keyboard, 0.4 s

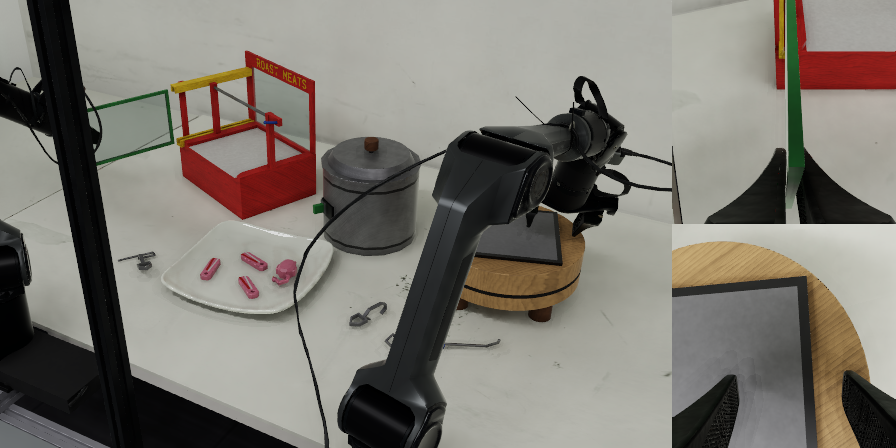R 329 582 1023, 0 88 48, 97 11 -21, 62. L -445 569 1319, 64 59 49, 61 0 -79, 5. Camera 711, 0 50 87, 100 0 0

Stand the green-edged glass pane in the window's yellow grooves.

R> x1 L> d1 x5
